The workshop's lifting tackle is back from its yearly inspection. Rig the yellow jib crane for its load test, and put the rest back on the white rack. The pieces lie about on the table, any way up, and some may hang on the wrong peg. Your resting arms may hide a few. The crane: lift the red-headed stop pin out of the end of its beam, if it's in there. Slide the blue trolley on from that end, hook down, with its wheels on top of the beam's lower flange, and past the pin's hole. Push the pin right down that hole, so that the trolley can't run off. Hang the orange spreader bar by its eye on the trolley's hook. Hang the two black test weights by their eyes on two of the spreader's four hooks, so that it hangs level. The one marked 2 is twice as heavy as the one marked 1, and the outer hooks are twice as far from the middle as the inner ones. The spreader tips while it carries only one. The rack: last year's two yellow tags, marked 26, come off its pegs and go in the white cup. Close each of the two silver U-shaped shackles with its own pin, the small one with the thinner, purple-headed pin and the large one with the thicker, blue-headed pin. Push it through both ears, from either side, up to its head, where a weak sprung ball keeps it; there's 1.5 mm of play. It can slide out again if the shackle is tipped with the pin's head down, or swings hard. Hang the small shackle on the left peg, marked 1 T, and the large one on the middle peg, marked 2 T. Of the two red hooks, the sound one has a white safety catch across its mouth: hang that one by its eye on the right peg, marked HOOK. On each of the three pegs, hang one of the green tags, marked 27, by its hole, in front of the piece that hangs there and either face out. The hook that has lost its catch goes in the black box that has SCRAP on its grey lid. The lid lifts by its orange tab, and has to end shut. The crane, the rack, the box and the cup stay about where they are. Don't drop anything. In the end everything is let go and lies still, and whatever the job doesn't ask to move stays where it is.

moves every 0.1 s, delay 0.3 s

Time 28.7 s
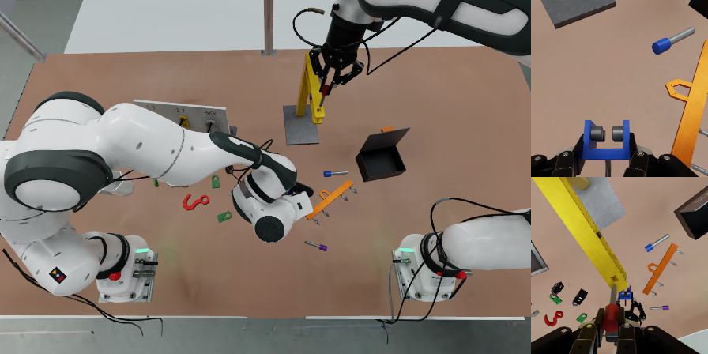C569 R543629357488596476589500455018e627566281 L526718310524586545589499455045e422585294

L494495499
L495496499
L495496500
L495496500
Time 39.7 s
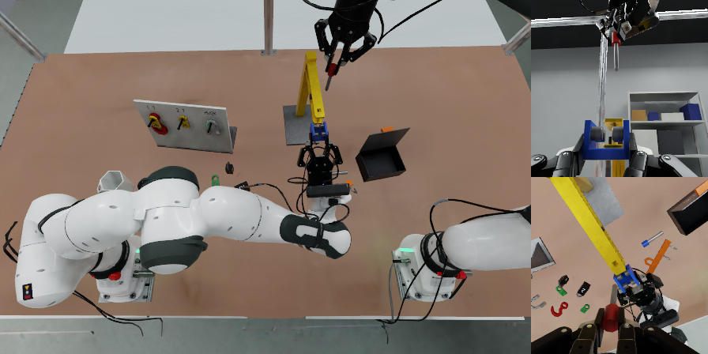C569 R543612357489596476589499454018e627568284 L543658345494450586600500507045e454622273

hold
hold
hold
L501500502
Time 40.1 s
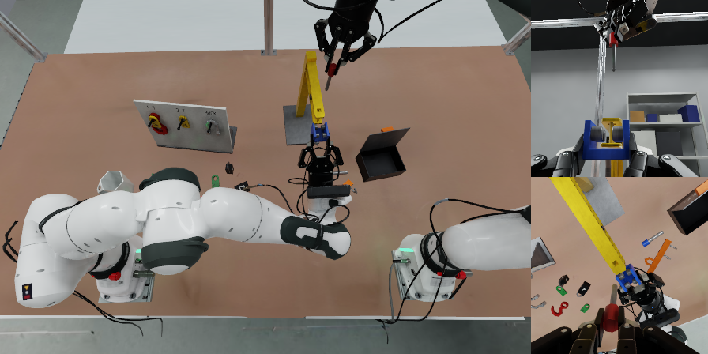C569 R543611357488596476589499454018e627568284 L544659344495449586600500506045e455623273

L500500504
L500500507
L500501510
L500501512
L501502514
L501503512
L501503513
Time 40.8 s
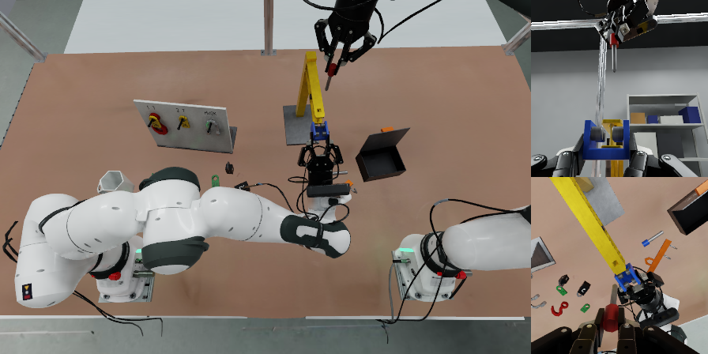C569 R543611357488596476589499454018e627568284 L543658345495448585600500506045e455623273

L500503513
L500503513
L500502514
L500501515
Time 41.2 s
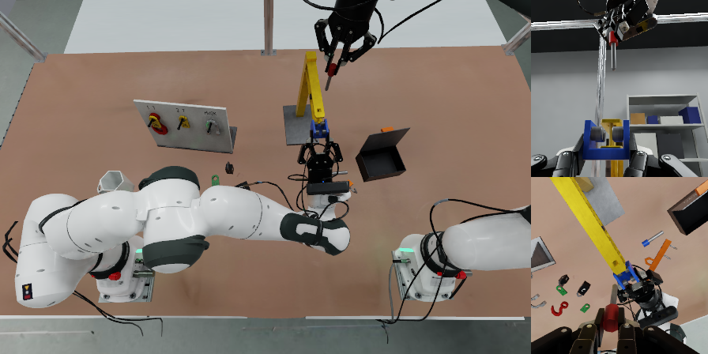C569 R543611357488596476589499455018e627568284 L544658347495448585600501506045e455623273

L500500515
L500500512
L501500509
L501500507
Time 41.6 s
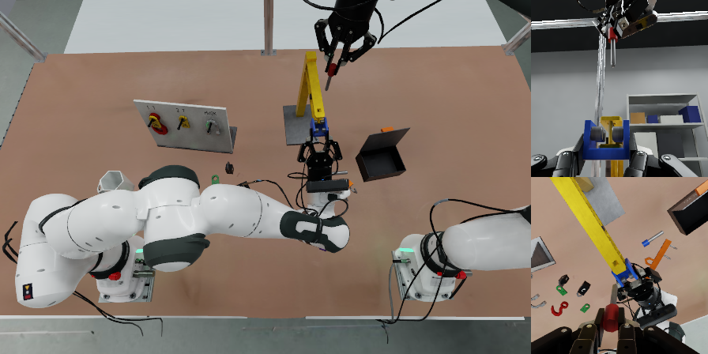C569 R543611357488596476589499455018e627568284 L543658349495448585600501506045e455623274

L501500506
L501500506
L501500506
L501500505
L500500504
hold
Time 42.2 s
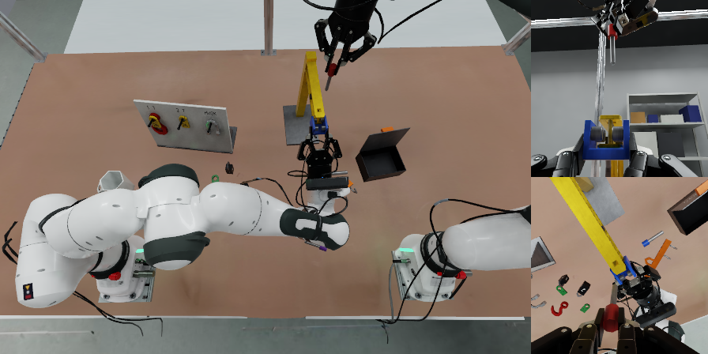C569 R543611357488596476589499455018e627568284 L543658351495448585600501506045e454623275

hold
hold
hold
L499500503
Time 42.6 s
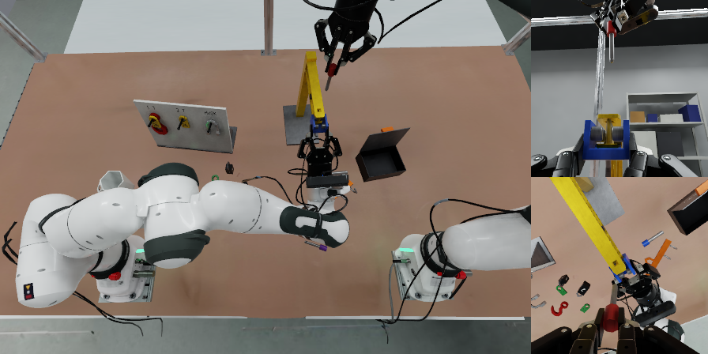C569 R543612357488596476589499455018e627568284 L544658352495449586600501506045e454623275

L499500508
L499500516
L499499522
L499499526
L499499527
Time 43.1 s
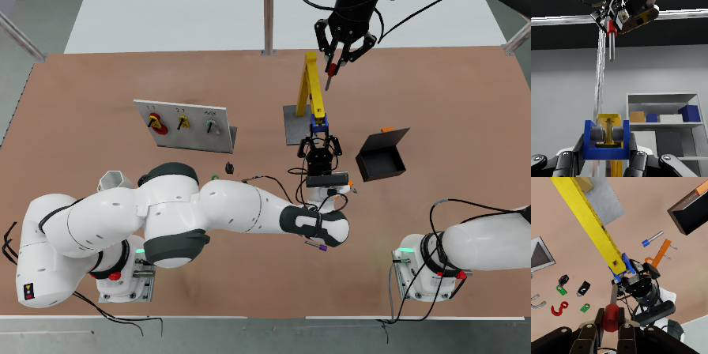C569 R543612357488596476589499455018e627568284 L544658353495449586600500506045e454623276

L499499525
L499499521
L500499516
L501499510
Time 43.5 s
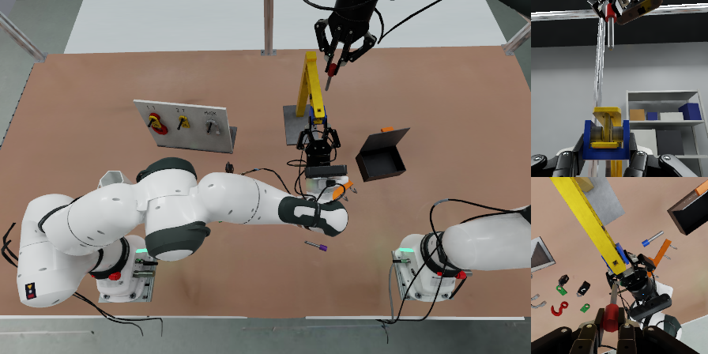C569 R543612357488596476589499455018e627568284 L543658362495450586600500506045e453623279

L501499508
L501499507
L501499509
L501499507
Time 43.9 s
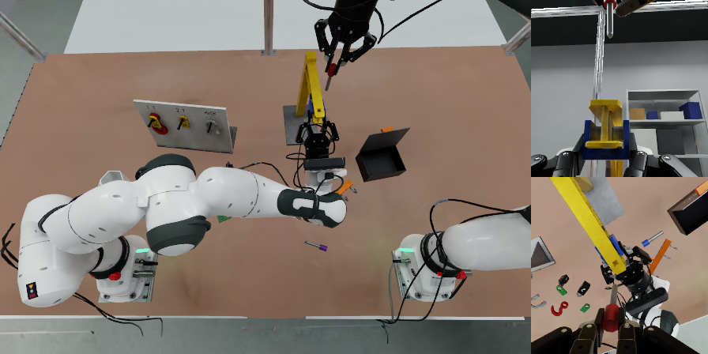C569 R543612357488596476589499455018e627568284 L543658366495450586600500506045e453624281

L500499508
L500499508
L500499506
L501499505
